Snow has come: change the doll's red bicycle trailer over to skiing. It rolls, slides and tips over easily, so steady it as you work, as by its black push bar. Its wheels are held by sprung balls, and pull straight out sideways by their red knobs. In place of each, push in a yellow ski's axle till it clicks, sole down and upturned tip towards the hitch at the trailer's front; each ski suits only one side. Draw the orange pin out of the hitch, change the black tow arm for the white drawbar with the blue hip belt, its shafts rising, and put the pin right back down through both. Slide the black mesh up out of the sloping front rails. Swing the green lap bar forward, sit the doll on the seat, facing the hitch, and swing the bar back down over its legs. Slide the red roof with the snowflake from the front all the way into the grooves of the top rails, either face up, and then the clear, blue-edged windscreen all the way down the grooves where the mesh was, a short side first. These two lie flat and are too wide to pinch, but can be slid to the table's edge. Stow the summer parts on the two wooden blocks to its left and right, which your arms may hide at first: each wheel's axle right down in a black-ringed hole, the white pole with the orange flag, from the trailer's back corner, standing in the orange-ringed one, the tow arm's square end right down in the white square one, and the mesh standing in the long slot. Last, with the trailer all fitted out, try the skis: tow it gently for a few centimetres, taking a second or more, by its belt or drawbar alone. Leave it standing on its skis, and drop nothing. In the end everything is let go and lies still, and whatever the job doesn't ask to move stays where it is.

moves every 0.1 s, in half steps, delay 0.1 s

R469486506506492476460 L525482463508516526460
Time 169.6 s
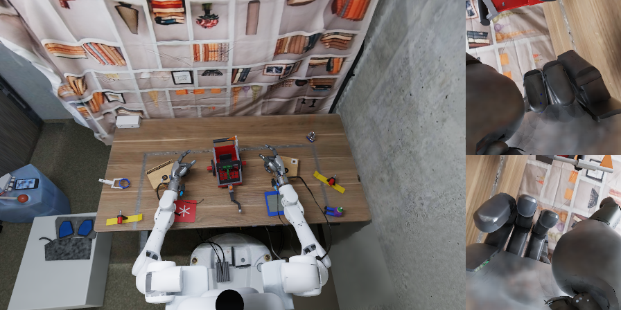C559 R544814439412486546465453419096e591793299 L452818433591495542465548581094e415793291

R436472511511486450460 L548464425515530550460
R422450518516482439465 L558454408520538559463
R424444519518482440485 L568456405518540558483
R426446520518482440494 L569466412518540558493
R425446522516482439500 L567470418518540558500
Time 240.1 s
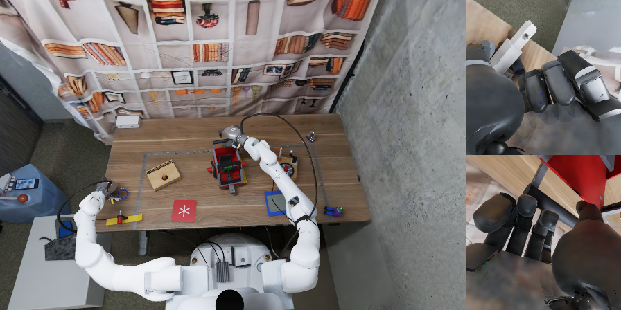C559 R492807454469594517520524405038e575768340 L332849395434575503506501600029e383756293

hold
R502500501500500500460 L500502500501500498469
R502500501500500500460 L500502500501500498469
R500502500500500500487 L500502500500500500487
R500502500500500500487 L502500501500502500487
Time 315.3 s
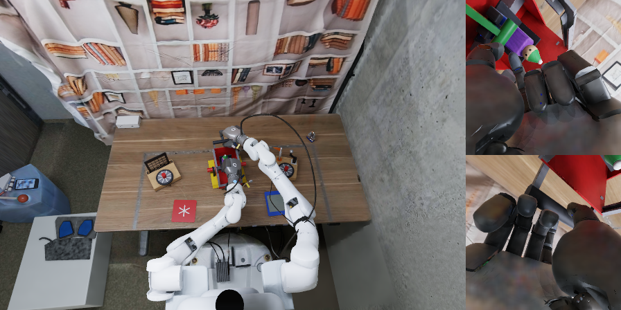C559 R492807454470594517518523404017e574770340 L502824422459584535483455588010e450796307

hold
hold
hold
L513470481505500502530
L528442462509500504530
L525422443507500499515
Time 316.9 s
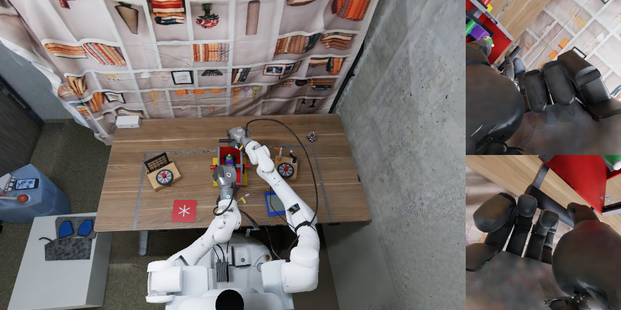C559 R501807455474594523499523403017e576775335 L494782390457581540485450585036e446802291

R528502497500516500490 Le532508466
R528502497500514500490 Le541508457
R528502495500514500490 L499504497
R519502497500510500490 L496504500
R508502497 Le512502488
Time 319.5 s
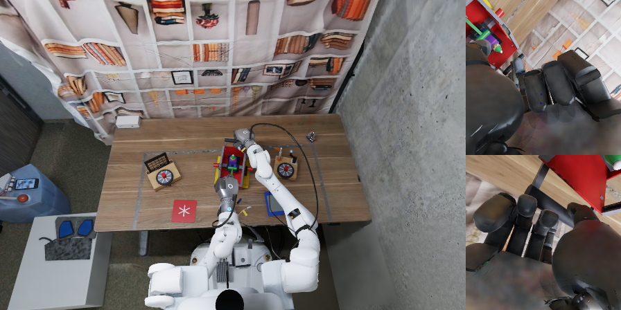C559 R508807454478594526486524404017e577778331 L497783378461582541488451586036e455804269

L521524503497512497500e483502495
L528526501498514495500e481502494
L530530500496516494500e479502493
L532534497494518493500e477500492
L533534495495518491500e474500491
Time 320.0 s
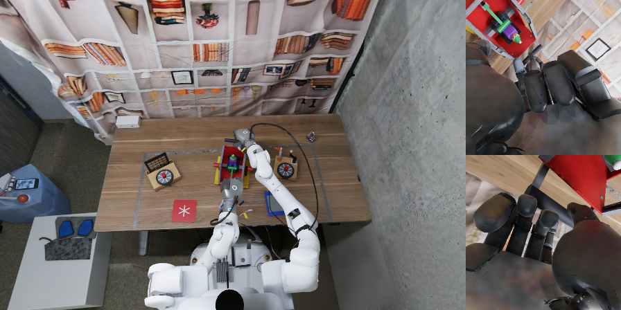C559 R508807454478594526486524404017e577778331 L506789378472585544497454589036e451804268

L536536494496520489500e472500490
L537536490494520489500e470500489
L534538487492520488500e469498491
L535536485494520484500e467498490
L531536483492518483500e464496488
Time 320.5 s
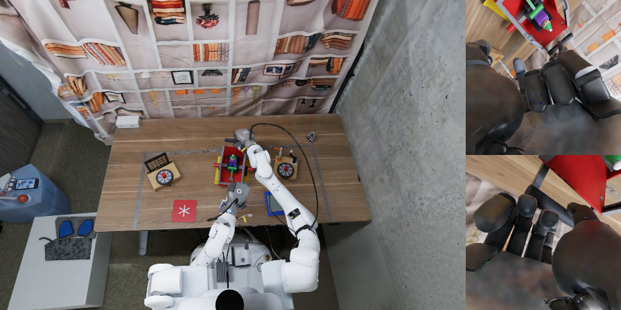C559 R508807454478594526486524404017e577778331 L517797374491590543509458590036e445804265

L529534478491518481500e465496489
L528530477490516478500e464494488
L521528477488514477500e462494488
L519524476488514477500e461492489
L515520476489512475500e459490489
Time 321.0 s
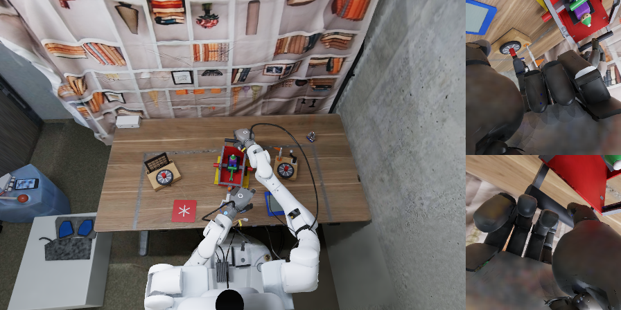C559 R508807454478594526486524404017e577778331 L527803368518592534516463592036e436803262

L510518476488510473500e460490487
L505514478486508472500e460488487
L497510481484506471500e459486489
L490506487482502470500e458486490
L483504490482498470500e458484490
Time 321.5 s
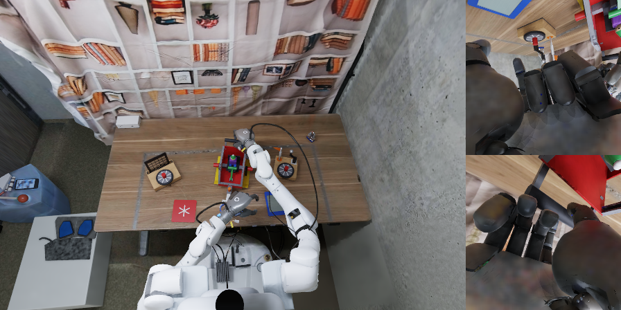C559 R508807454478594526486524404017e577778331 L531804361546587519516471594036e426800260

L478502495482496470500e458482490
L472502499482494470500e458480492
L464502506480492471500e459480493
L458502512479490473500e459478493
L453502518479486473500e460478496
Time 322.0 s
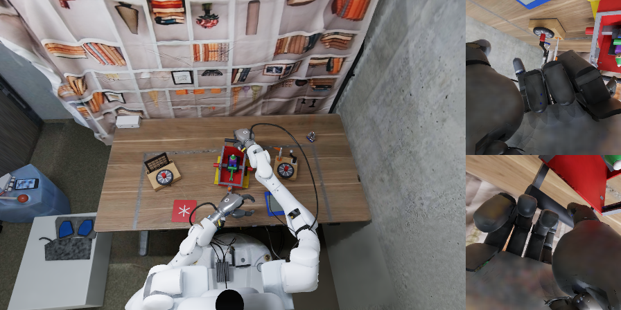C559 R508807454478594526486524404017e577778331 L526802360570571507505485599036e416795257

L446504522479484473500e460476496
L443508525476482474500e460474496
L437512529477480477500e462474496
L433516532477478479500e464472497
L429520532476476481500e464472497
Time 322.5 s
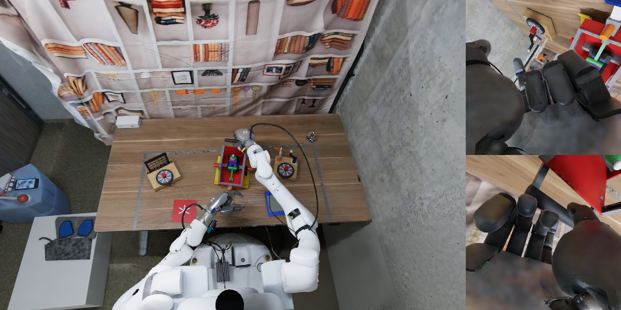C559 R508807454478594526486524404017e577778331 L513802365585552506489507599036e407789256

L426524533475476482500e465472500
L425528532476476485500e467470501
L423532532475474487500e469470502
L422534529474474489500e469470502
L423536527476474490500e471470502
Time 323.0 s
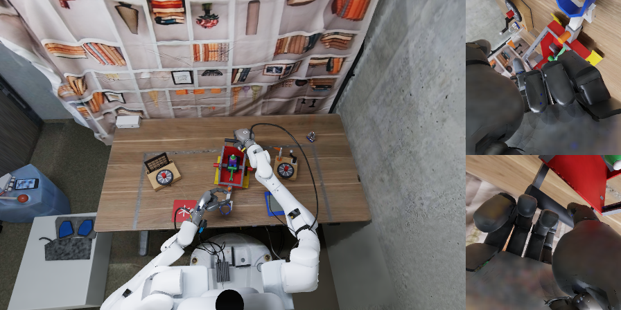C559 R508807454478594526486524404017e577778331 L496807373591538515471533590036e399783256

L421538524477474492500e472470503
L424542519475476493500e474470504
L426542515476476494500e476470505
L425542511477476497500e476472505
L430542506477478497500e479472504
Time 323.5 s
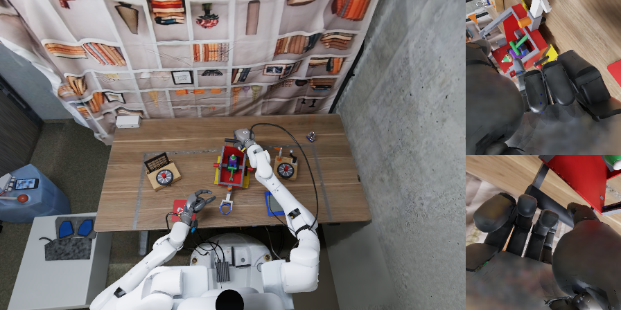C559 R508807454478594526486524404017e577778331 L477817378590534528457555572036e393776257

L433540503477478498500e480474506
L436540500478480499500e482474507
L443538497480482500500e483476508
L445536496480482500500e486478507
L449532493482484501500e486480507
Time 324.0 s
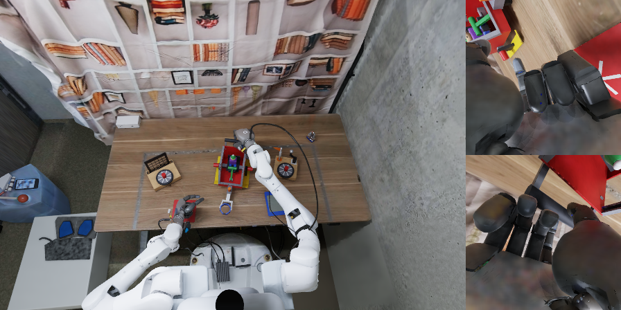C559 R508807454478594526486524404017e577778331 L462827378585538537448569550036e389770258

L453530492484486502500e488480508
L458528490484486502500e488482508
L463524490486488502500e490484507
L467520490488492503500e491484505
L472518490488492501500e493486506
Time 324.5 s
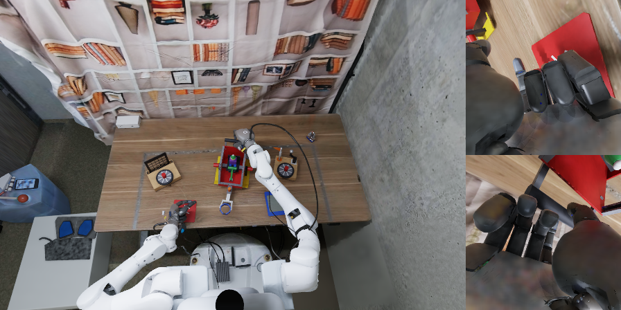C559 R508807454478594526486524404017e577778331 L452834375580543541443575533036e386766259

L475516493490492502500e493488506
L481512494492494503500e496492505
L486508496e497494503
L492504499e497494501
L496502500e497496501
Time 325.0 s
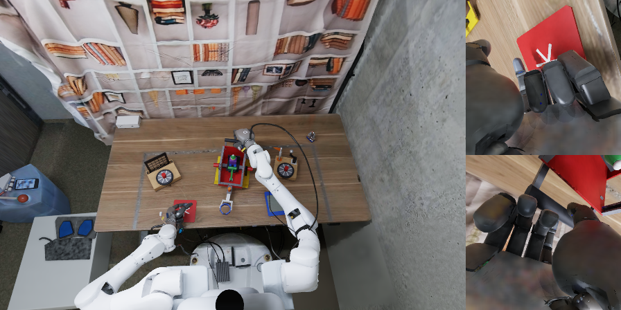C559 R508807454478594526486524404017e577778331 L448837374578547542441577525036e385764260

hold
hold
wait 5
L500500500498500499539
L500500500498500499539
L500500500500500500520
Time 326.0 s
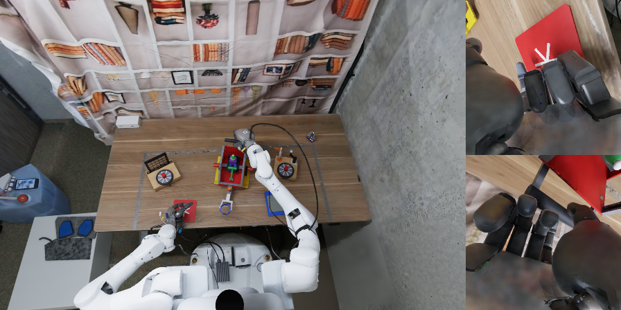C559 R508807454478594526486524404017e577778331 L447837373578547542441577524064e385763260

hold
hold
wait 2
L498524504
L499548506
L501542498
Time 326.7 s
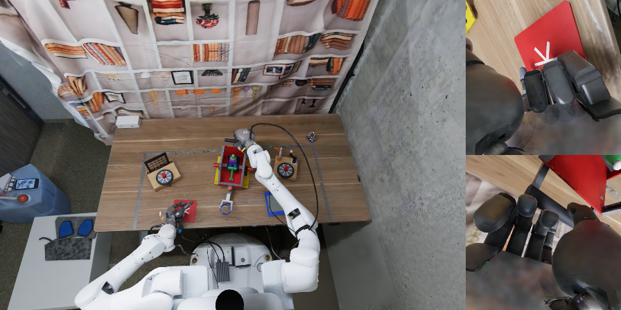C559 R508807454478594526486524404017e577778331 L447839374578547542440576525075e385764260

L502524490
L502506466e505498469
L502506440e501484452
L505504424
L504506421
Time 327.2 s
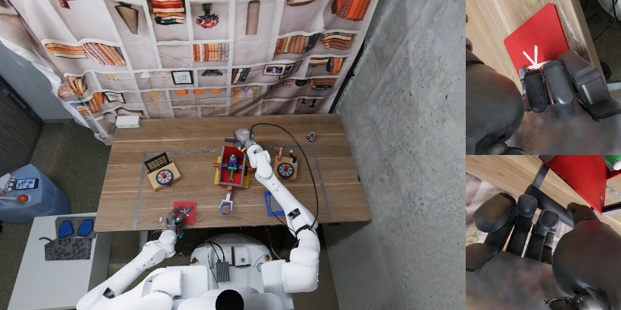C559 R508807454478594526486524404017e577778331 L447843368578546543440576525075e387765255

L503506423
L502506422
L500506445e506484457
L501504468e511500465
L499496487
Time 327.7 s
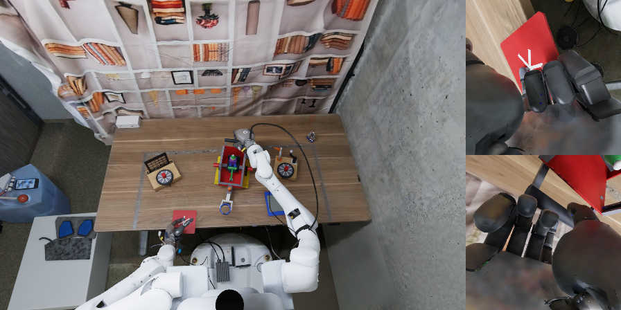C559 R508807454478594526486524404017e577778331 L448843353578547542440576525075e386758246

L501488494
L501490498
L500494500e503502493
Le505504493
hold
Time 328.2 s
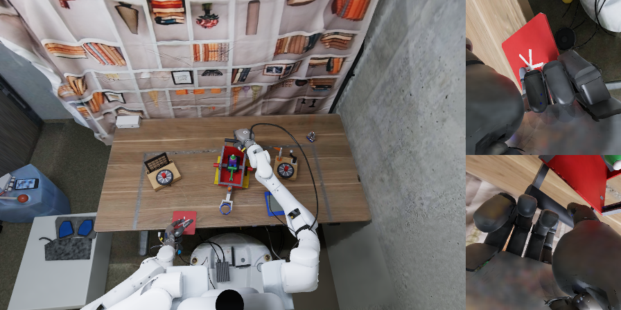C559 R508807454478594526486524404017e577778331 L448842351578547542440577524075e387757243

hold
hold
L494484484491492485460
L487470470483486469460
L475472458478480455478
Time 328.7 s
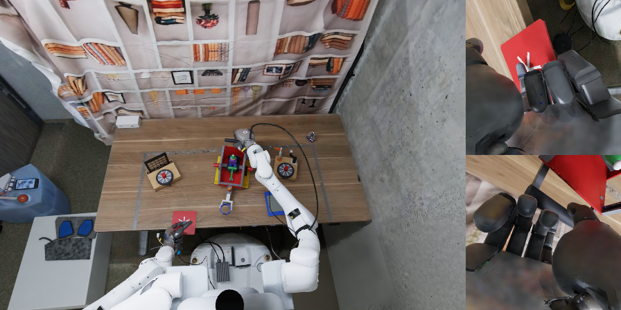C559 R508807454478594526486524404017e577778331 L448840349580542542447583518044e387755240

L464484453475474447500
L458502447473470447500
L458510447475468447500
L473550466487464455500
L487588485499460462500
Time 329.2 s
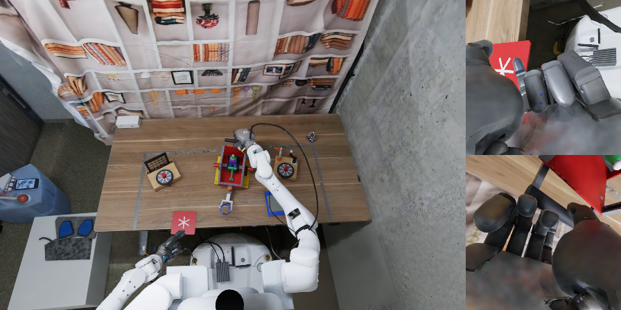C559 R508807454478594526486524404017e577778331 L443839337582512556491599492033e392748226

L502590501510472483500
L503572512518486504500
L502534514513494506500
L505514504
hold
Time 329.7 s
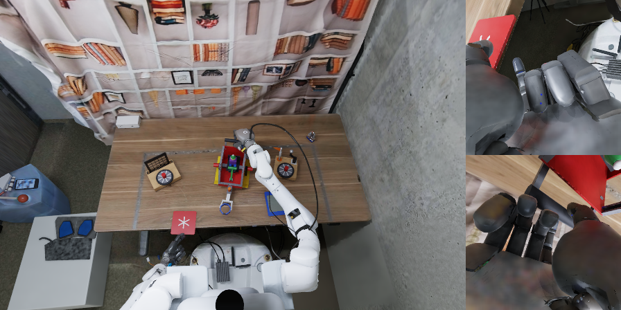C559 R508807454478594526486524404017e577778331 L441853338572501569499600500033e400761223

hold
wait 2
L509502510
L518502519
L532498532
L540498539
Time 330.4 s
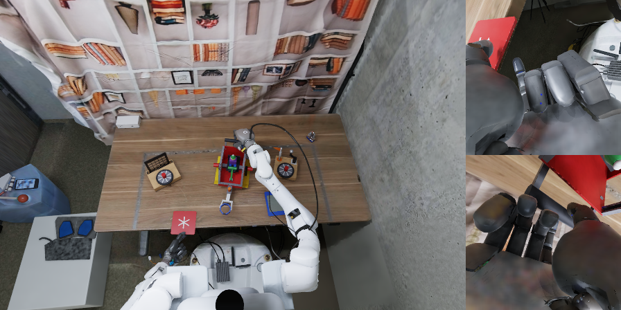C559 R508807454478594526486524404017e577778331 L443854341572501570499600500033e400763224

L527496527
L513498510
hold
hold
hold
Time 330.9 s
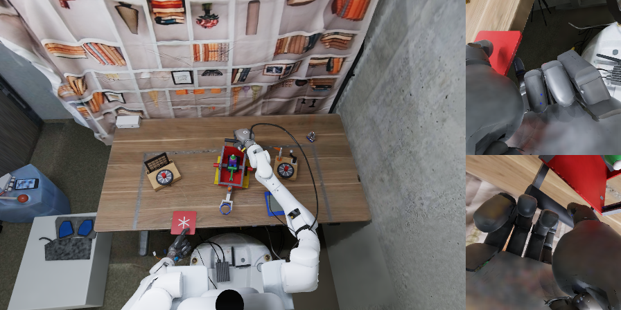C559 R508807454478594526486524404017e577778331 L447854345572500570500600500033e401767227

hold
L500500500500500500468
L500500500500500500468
L500500500500500500494
hold
hold
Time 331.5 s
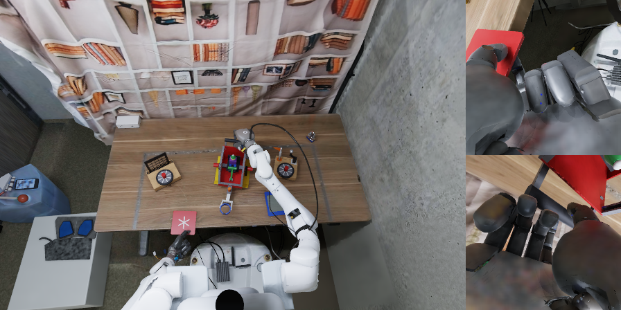C559 R508807454478594526486524404017e577778331 L448854345572500570500600500002e401767226

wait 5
L502460501
L505418502
L534400517497510501500
L557408529495516502500
L574416539495520502500
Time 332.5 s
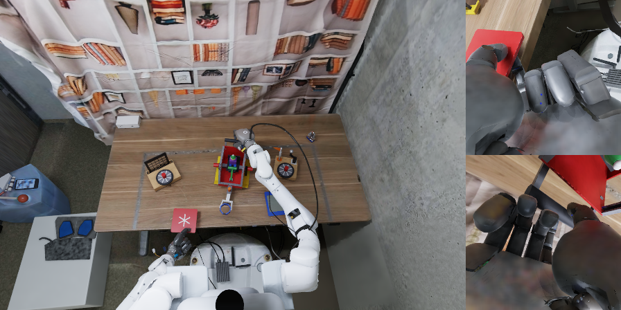C559 R508807454478594526486524404017e577778331 L451842346573503568500600496002e398763227

L579422544496522500500
L578424552497522501500
L572426560497520503500
L570428570497516501500
L566432577499514502500e470518638
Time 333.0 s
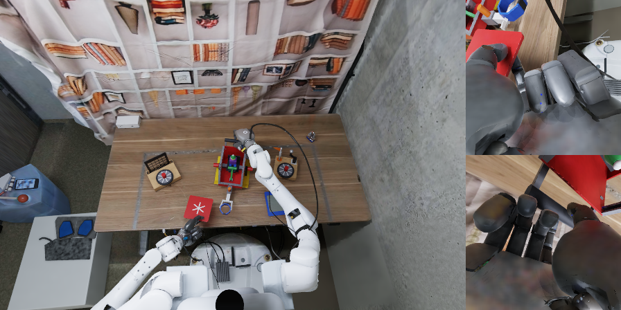C559 R508807454478594526486524404017e577778331 L469826356583509555498599488002e391767245

L564448568500510500500e478510630
L562464553502506501500
L562478538
L562484534e478452639
L565488531e489446648
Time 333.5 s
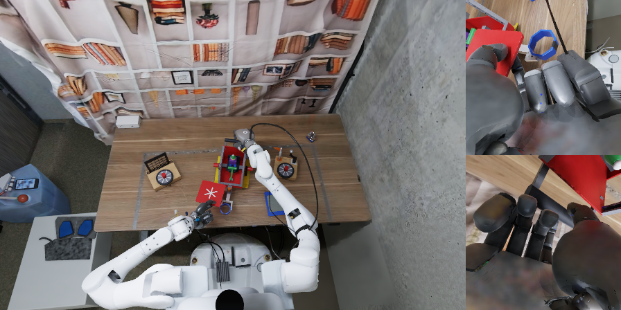C559 R508807454478594526486524404017e577778331 L483815371585508551498599488002e386767275

L568492530e504448650
L569494532500496500500e519448661
L565496535502492501500e532444665
L562496534504490502500e544446659
L551500527503490503500e548448644
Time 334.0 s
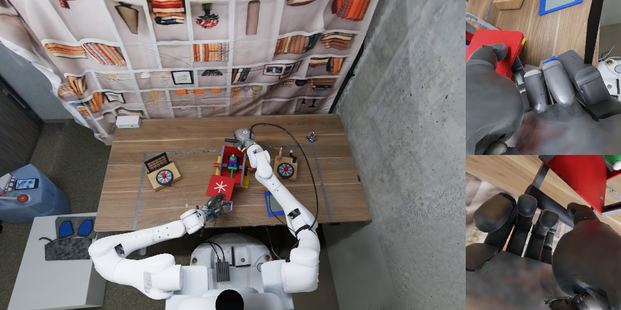C559 R508807454478594526486524404017e577778331 L495813378584506553500599488002e387760301

L539504521504492506500e545454616
L526508516504496506500e539464585
L514508508501498503500
L509504508500496500500
L513498510e521488531
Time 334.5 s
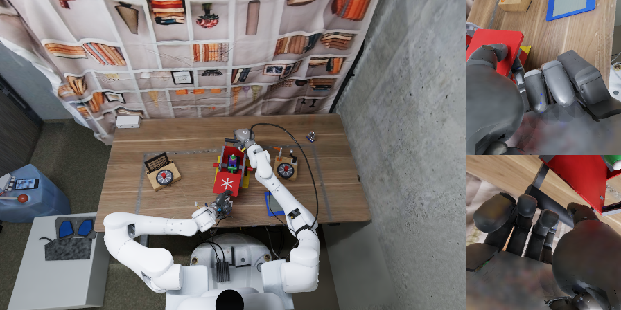C559 R508807454478594526486524404017e577778331 L503813382581506558499600490002e396754321

L513496510502498501500e522484534
L511496509504496502500
L509498508
L507500505
Le504488511
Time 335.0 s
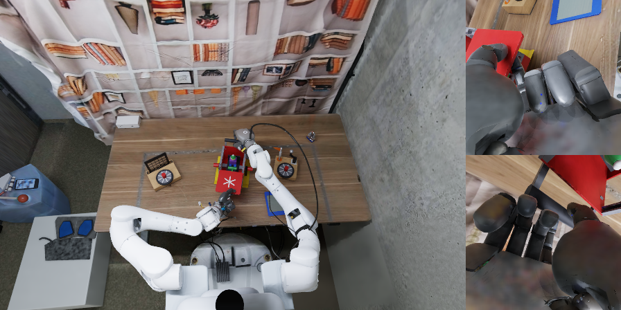C559 R508807454478594526486524404017e577778331 L506813384580506560499600492002e400752327

Le503488508
hold
hold
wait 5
L499502506
L500506515
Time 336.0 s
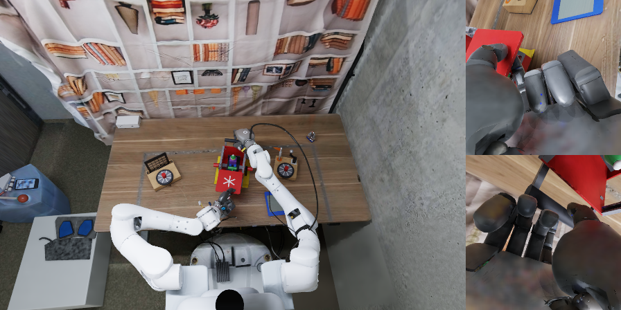C559 R508807454478594526486524404017e577778331 L506813385580505560499600492002e401750329

L499504522
L501500522e510468522
L504498521e512462527
L501496522
L498500514
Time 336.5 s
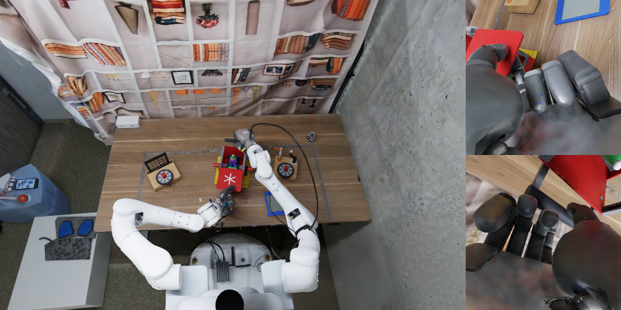C559 R508807454478594526486524404017e577778331 L506813389580505560500600491002e403747332

L499500506
hold
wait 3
L500500509
L502502516
L503500523
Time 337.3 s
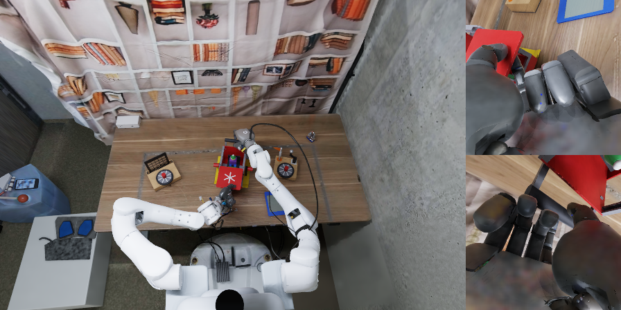C559 R508807454478594526486524404017e577778331 L506814391580506560499600491002e403746333

L505500524e513472519
L505500537e517466525
L504498550
L504500556
L507498558
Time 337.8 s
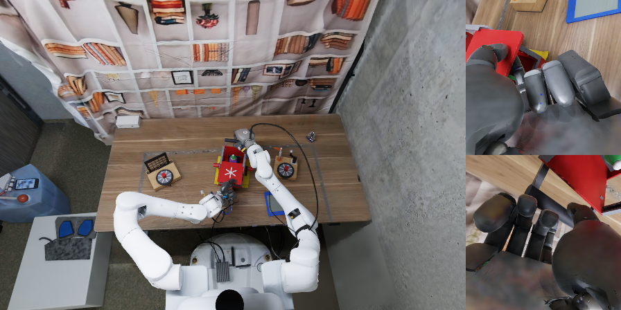C559 R508807454478594526486524404017e577778331 L508814399580506560499600491002e407741336

L507498558
L507498558e519482517
L505498557e521482518
L505496557
L505498557
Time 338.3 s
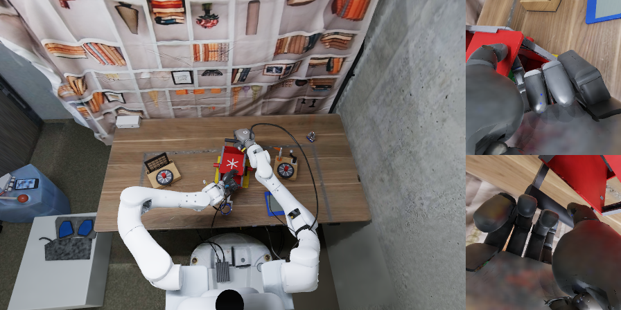C559 R508807454478594526486524404017e577778331 L510814413580506560499600491002e411739340

L507498558
L503498538
L499496517
L498496504
L499498502
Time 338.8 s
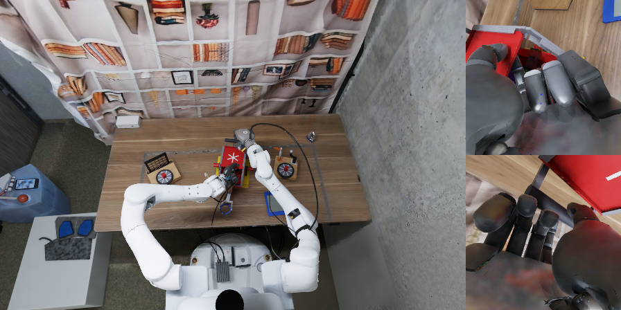C559 R508807454478594526486524404017e577778331 L511815421580506560499600491002e414739342

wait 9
R500500500500500500526 L499498502500502500536
R500500500500500500526 L499498502500502500536
R500500500500500500519 L499500502500500500522
L497506497
L498508495
L498508495
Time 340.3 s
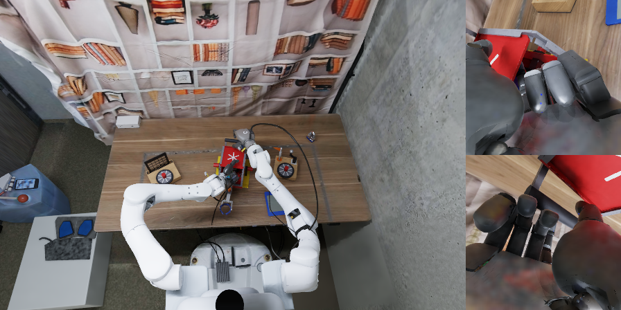C559 R508808454478594526486523404036e578778331 L511813422580504560500600493032e413738341

L498508495
L499510493
L499510493
R511464490 L474508471
R521430477 L447508446
R562428453 L431528413497510501500
R597450433 L434544392498522499500
R595486439 L439560390496544498500
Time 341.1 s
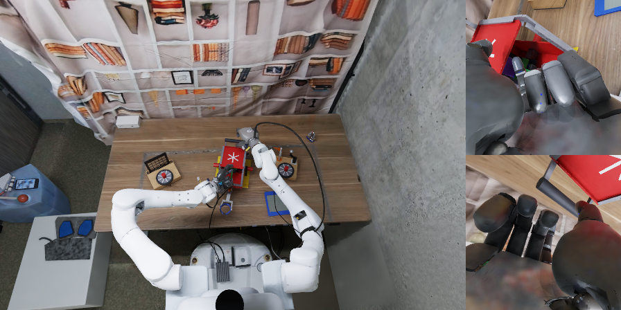C559 R515797447477594526486523404036e584778329 L502813412583502556500600496033e404737335

R568498456 L447562402498562499500
R530500476 L447554426503568499500e454488445
R512500492 L447550442503566499500e479498473
L447546446503566499500
L450542450503566497500
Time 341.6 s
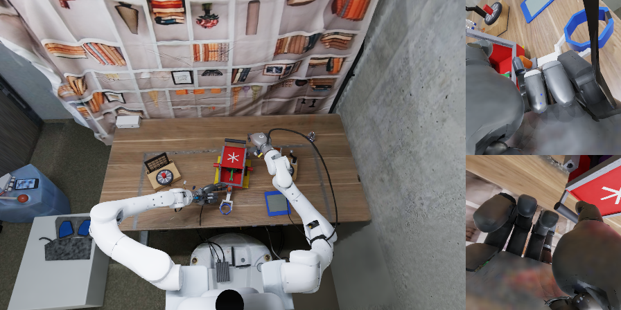C559 R527796440478594526486524404036e595780320 L493823391600497501503600500033e391734322

L447550437503558499500
L442558424502550501500
L451554428499530502500
L463544444497510501500e487522479
L483522469e487516479
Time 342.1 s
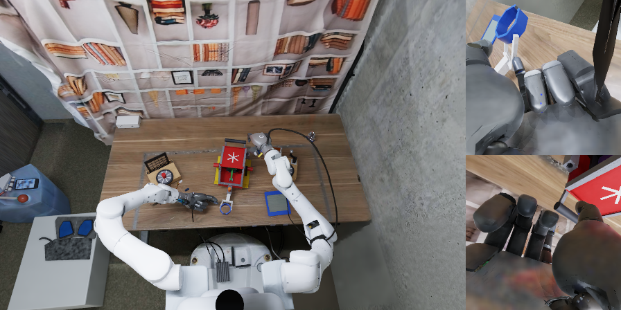C559 R527796440478594526486524404036e595780320 L482832375591497458505600503033e393736325

L493510486
hold
L499504497
L497506497
L497506497
L499504497
L500504496
L500504496
L499504497
L499504497
L499504497
L499504497
R500502500497500501500e502498501 L499504497
R499502497497500503500e503498499 L499504497
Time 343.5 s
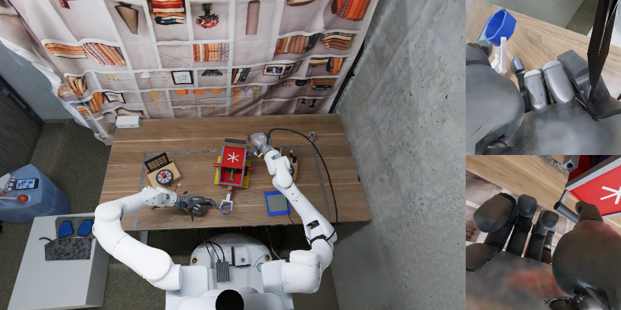C559 R527796440478594526486523404036e595779320 L481834373591496458506600503033e392738323

R501502498498500505500e506498496 L499504497
R501502498497502512500e510498493 L499504497
R503504497497502516500e513498490
R504506495496504518500e515500487
R506508492494506519500e517498486
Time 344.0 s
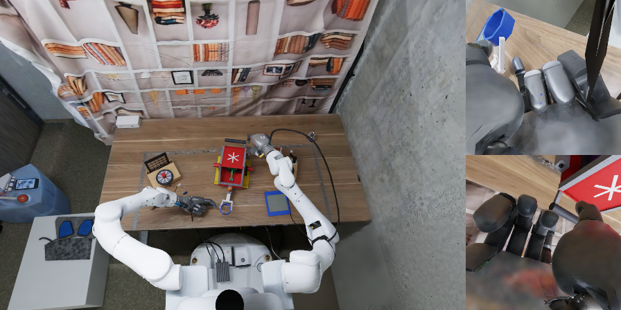C559 R526797439468592523484518403036e597779319 L480834372591496459505600502033e392738323

R506508492492506523500e517496486
R510506491491508525500e521496483
R517508492491510526500e521496481
R519510491491512526500e524494480
R526514492488514527500e525492478
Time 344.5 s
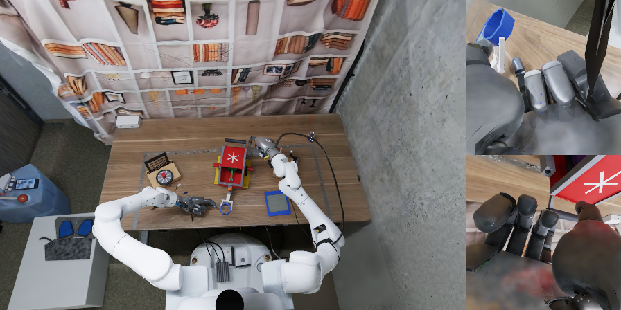C559 R527798436450584518475506403036e602778315 L480834372591496459505600502033e392738323

R528516491486516527500e525492478
R533518490483518528500e526490476
R536522487483520528500e526488476
R541526485482522525500e527488475
R545532483481522524500e527486475
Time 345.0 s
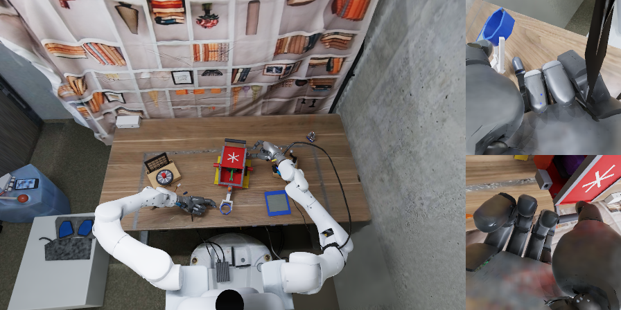C559 R533802433431571516462485409036e608776310 L480834372591496459505600502033e392738323

R546534481479524523500e526484476
R549540478476524520500e526482476
R547542473475524517500e525482478
R547544468476524516500e523482477
R545548463475524513500e523480477
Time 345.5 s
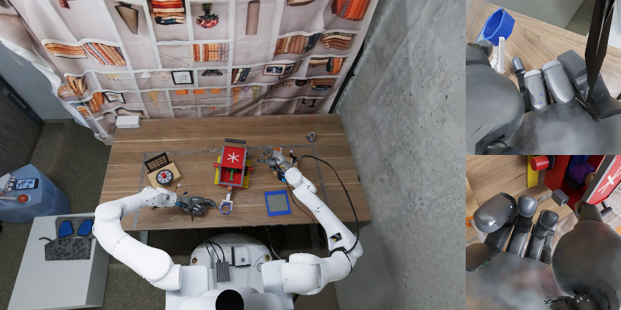C559 R543811427421559518451458424036e614772304 L480834372591496459505600502033e392738323

R544550456473522512500e522480479
R539550452472520509500e521478481
R538548449473520508500e519478482
R532546446473518506500e518480484
R529542443474516504500e515480485
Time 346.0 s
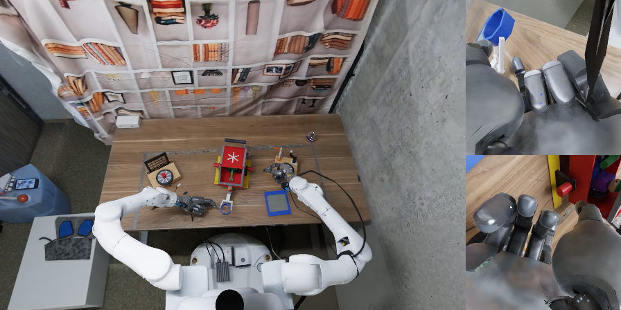C559 R552823416418555519445436447036e619767299 L480834372591496459505600502033e392738323

R528540442475516502500e515480487
R525536443475514502500e514480489
R521532443476510500500e511482490
R517526446478508499500e510484491
R513522451480508500500e508484491
